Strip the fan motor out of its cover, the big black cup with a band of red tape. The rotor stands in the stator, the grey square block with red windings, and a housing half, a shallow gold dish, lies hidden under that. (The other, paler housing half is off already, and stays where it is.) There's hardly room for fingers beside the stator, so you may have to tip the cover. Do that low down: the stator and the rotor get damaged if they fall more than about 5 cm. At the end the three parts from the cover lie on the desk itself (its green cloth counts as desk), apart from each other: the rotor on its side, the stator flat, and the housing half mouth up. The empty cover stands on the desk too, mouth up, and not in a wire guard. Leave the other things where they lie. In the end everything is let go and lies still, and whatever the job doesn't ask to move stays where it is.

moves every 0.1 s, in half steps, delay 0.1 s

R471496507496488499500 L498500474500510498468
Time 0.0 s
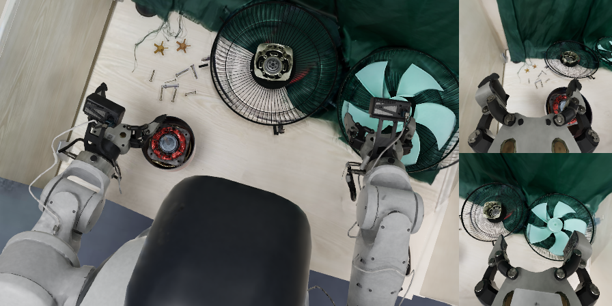C581 R577786315509559580599502488121e563780193 L455781322540528587591503458120e401754192

R441490513491476498500 L495500446501520498468
R440486517493476498500 L490506443500520500479
R440486517495476497500 L493510446500520498467
R434488517493472498500 L498510445501522498470
R442488517493476498500 L498516449500518500481
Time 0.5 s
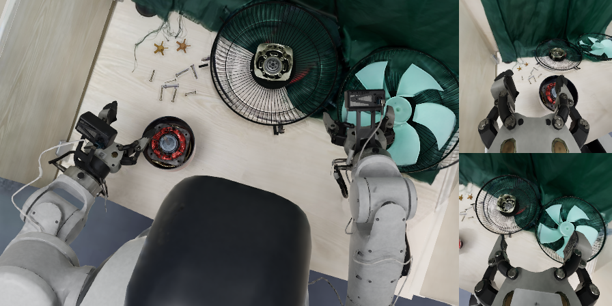C581 R562784318492565576600501510121e566780200 L455780309557524579581501441063e394745187

R443486518493476498500e532492546 L503522456500518498492
R438488516493474498500e536488547 L509524461500520498495
R448488515493478496500 L508524465500518500500
R469494510495486497500 L503516479502512500500
R473492509498490499500 L504514483502510500495
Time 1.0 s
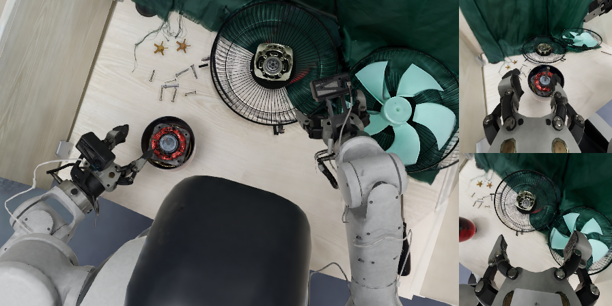C581 R549782321480570569596500528121e572778210 L457785300568522570571501430056e389740187

R470496505496488499500e534486520 L508514483500510500494
R468494506498488500500e543482522 L508514483500510500500
R483496506499490496500 L507512486502508500500
R484498504498492499500 L505510488500506498500
R486498503498494499500 L506508490500506498500
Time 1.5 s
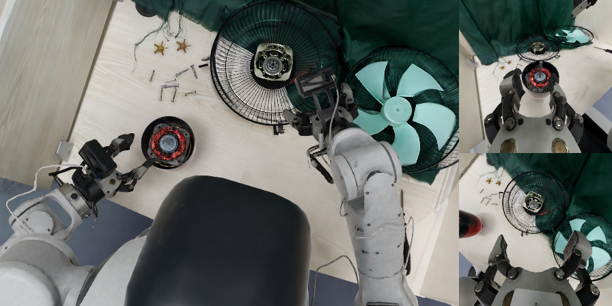C581 R543781322475572565593500536121e577775215 L458787296573521564566501425051e387739189

R486498503498494499500e534482514 L504506493
R484498502498494500500e543478514 L504506493500504500500
R491498504499494496500 L506506492500506500500
R490498502 L504506493
R496498501 L501504498
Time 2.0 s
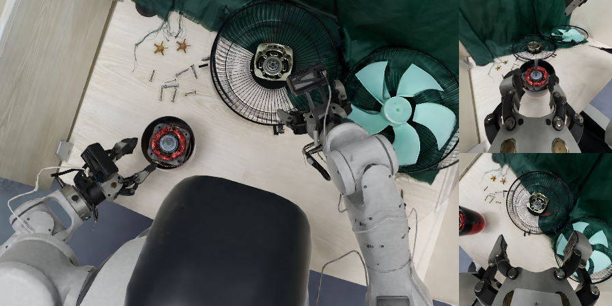C581 R539781322472573563591500540121e581773217 L460789295576521562563501422051e387739189

Re517490502
Re517490502
hold
hold
hold
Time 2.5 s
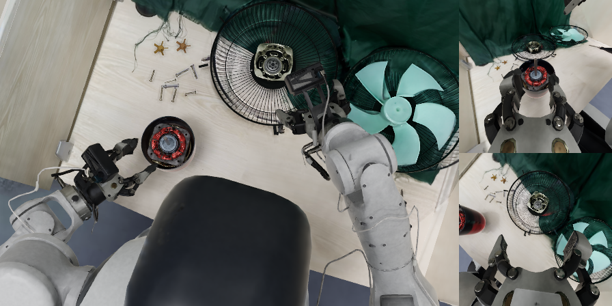C581 R539780322472573563591500541121e582772218 L460789295576521562563501422051e387740190

R472500495500498500490 L515504511500500500488
R441502488498496500490 L528506522500500500488
R424500484499494502493 L532506529502500500492
R424498484498494500488e500492525 L532506529502500500486
R424498484498494500489e505488530 L534508529502500500487
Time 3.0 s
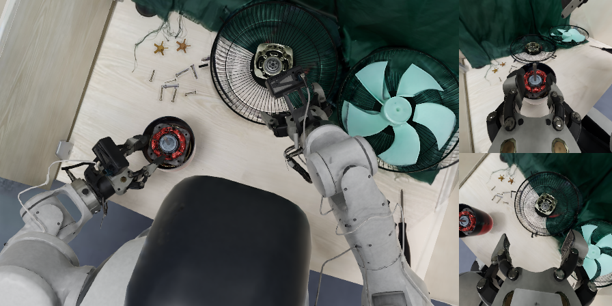C581 R526781320470574561591502542107e580772221 L466791299577521561562501422034e388745193

R431496486501492498494 L534508529501498498492
R444496489497484497491 L519504518500498498473
R454498491493472496492 L506500507500500500474
R464498497492470494487e524466548 L499498502500500500486
R468500498492470492492e530458552 L500498502500500500495
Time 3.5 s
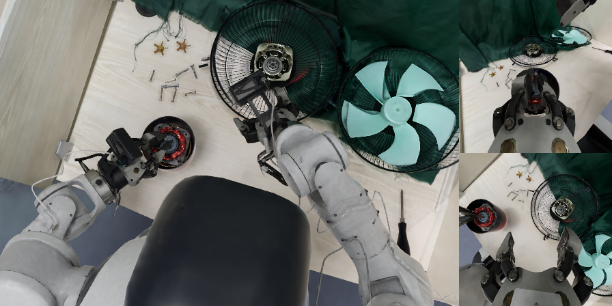C581 R512781316462577551582502558090e580769230 L470792303577520561562501422006e390750196

R473498501495470489488 L500498502500500500495
R471500499494470491491 L500498502500500500495
R470500497492472494487e511462545 L500468500
R477498500495478495491e519456543 L500440500
R486498503498482492495 L500428502
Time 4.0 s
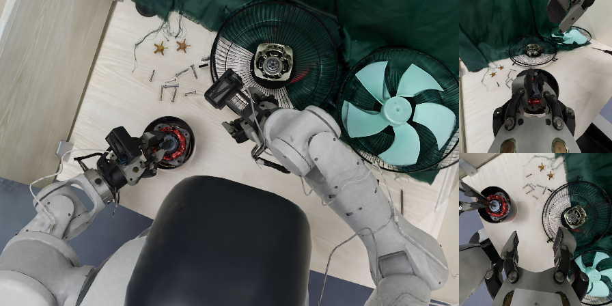C581 R504781315456582536565501576071e583761240 L470787303576521561562500422006e390749196

R490500502499488496500 L500454500
R494500501e518472516 L500462500
Re526466514 L500462500
R507500502 L500460500
L500468500
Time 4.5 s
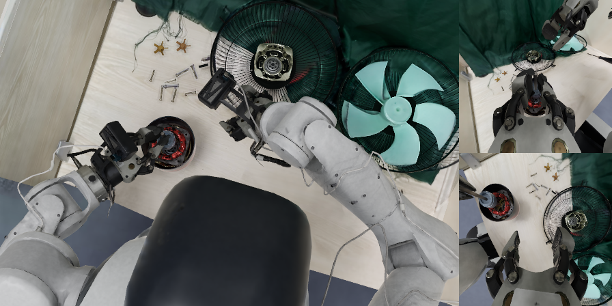C581 R503781316455583533560501580070e587754244 L470777303576521561562500422006e388747194

Re517474510 L500474500
Re522468513 L502478500
R505500503 L502480500
L500480500
L500480500
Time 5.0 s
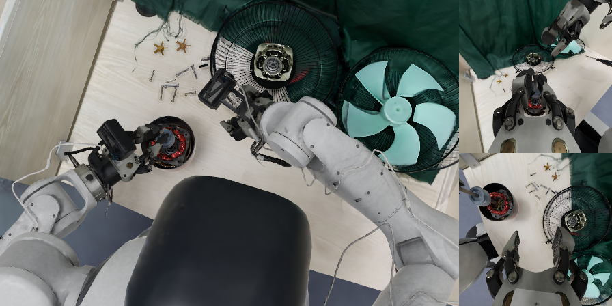C581 R503781316455583533560501580070e590750246 L470773303577521561562500422006e388745194

Re513476509 L500482500
Re513476509 L500486502
R505500503 L500492502
R500500500 L500494500
L500494500
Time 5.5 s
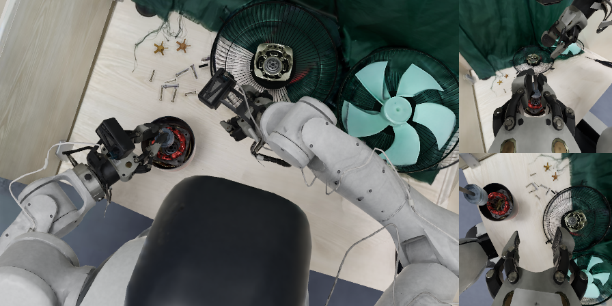C581 R503781316455583533560501580070e591747247 L470771303577521561562500422006e387745194

L500494502
L500494502
L500494502
L500494502
L500494502
L499496502
L498498500
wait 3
R489500497497486495493 L479500522499488502495
R477502491496472491493 L458500546497476503495
R481500497499480494500 L468498537498480500495
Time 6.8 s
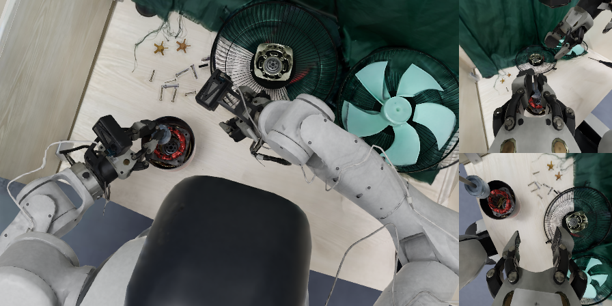C581 R501782314455585527552500585064e590746249 L465771307571523567569500427006e389746193

R481502497498478492493e493468529 L468500535499480502495
R476506494495468489494e487458538 L456504546497474503495
R486500501498478492500 L469500533499482502495
R485502500498480492493 L471510526495484503495
R478504493498470490493 L461522533489478507495
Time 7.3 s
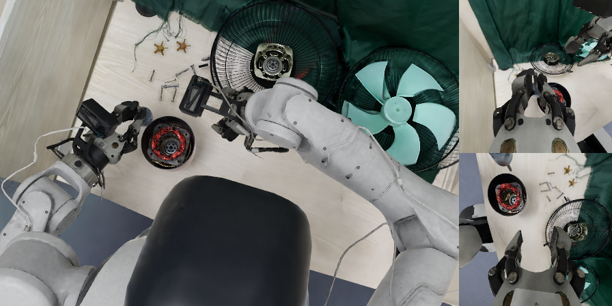C581 R496782313456588516533500594056e586739257 L457773315558527577580500440006e392749193

R469504491497464488489e469454541 L457526534485478508495
R471504493495464489493e469446543 L461530526482480509495
R479502499506466484493 L462538522480480511495
R482502501515470484500 L466540519480480511495
R480504495519472485500 L470542512480480511495
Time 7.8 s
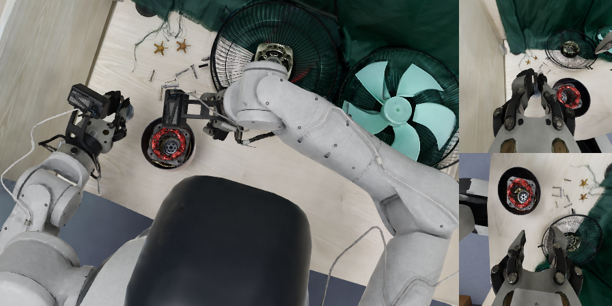C581 R489783311463593505502496600043e579731264 L446782321539545580590500457006e394754196

R482504494521472484500e484458518 L470544505480480509495
R481502490521470484495e484452520 L477544498477486508495
R484502496522470482495 L479546491475488508495
R482502494523470484495 L484544485473490509495
R480502493521470484500 L487546481473490507495
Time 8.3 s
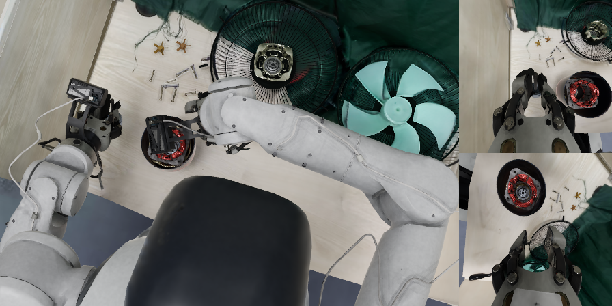C581 R485784309474595515476478595038e574724268 L440794320523565572595500470006e396758201

R479504491521470484500e479472514 L488544478473490507495
R480504493521470484500e477468514 L489546474473492509495
R482504492521470484500 L490544476473492509495
R480504495521470484500 L489548474471490507495
R471508491513466493495 L495546489477494506495
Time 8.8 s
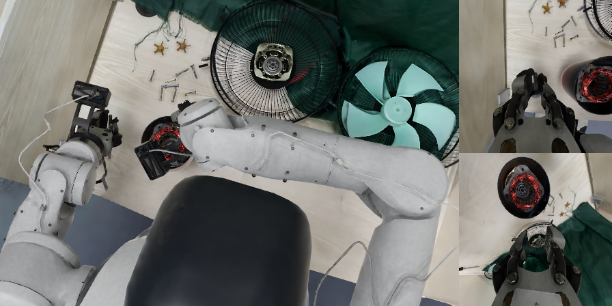C581 R480786308481594527449467579036e569719271 L436805313512583555598500478006e397762207

R464508488504462501495 L499544502483496504495
R467512490501462504495e493488504 L500544516486498503495
R467514490501462504500e489482505 L503546522488500503495
R470512495504464501500 L506546523488500503495e494512551
R470512495504466501500 L505542519490500502495e491508546
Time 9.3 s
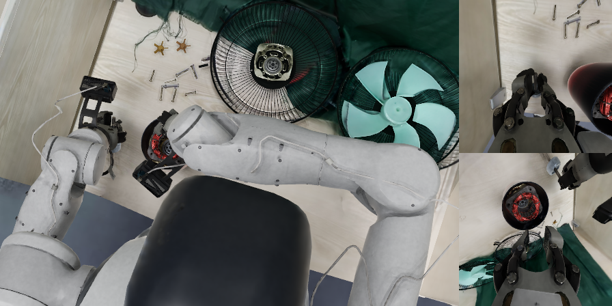C581 R471788305470593522426463555030e566717272 L437816316509589544598500480006e398766216

R480510495500480500500e485480506 L500528510494502501495
R480510495500482500500e481468507 L501526506
R480506503504476499500 L501526506
R481508499502476500500 L501526504
R490506500500488500500e484466504 L502518500
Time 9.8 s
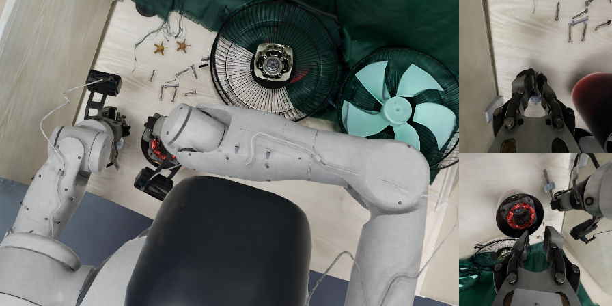C581 R464790303465592516416461538030e562713273 L437822319509590543598500480006e397767222

R492506500500490500500e483454504 L501518498e490496511
R495504503504488499500 L502518500e488496511
R492504502504486499500 L498518500
R487504499502486500500e478464501 L500520500
R486504501502486501500e471458501 L500522498
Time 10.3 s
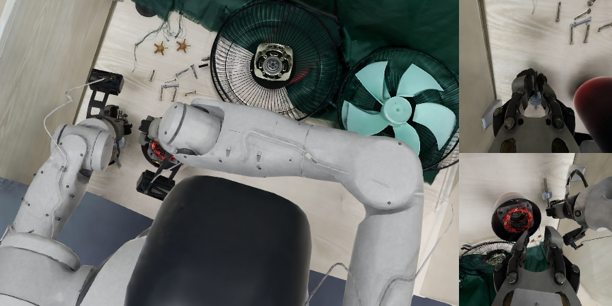C581 R461791302462592512413460528030e559708273 L438824321509590543598500480006e396767223

R495504505502490500500 L499520496
R501502506 L500516494
L500512492
L500512492
L500512492
